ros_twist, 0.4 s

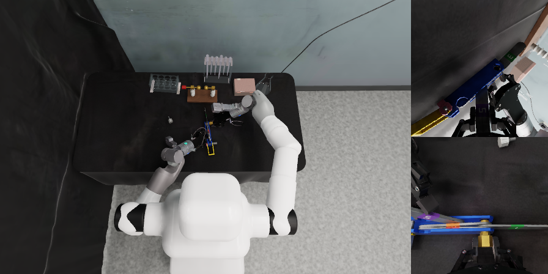R 501 -37 23, -13 70 -70, 99 17 -1, 21. L 412 1 65, 59 -58 -57, 75 14 64, 22. Camera -6 10 1245, 33 -1 -94, 2 -100 1

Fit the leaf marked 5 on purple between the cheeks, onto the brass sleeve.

right_twist: {linear: {x: 0.000, y: 0.000, z: 0.000}, angular: {x: 0.00, y: 0.00, z: 0.00}}
right_gripper: {position: 0.000}
left_twist: {linear: {x: 0.021, y: 0.002, z: -0.002}, angular: {x: 0.00, y: 0.00, z: 0.00}}
left_gripper: {position: 0.000}
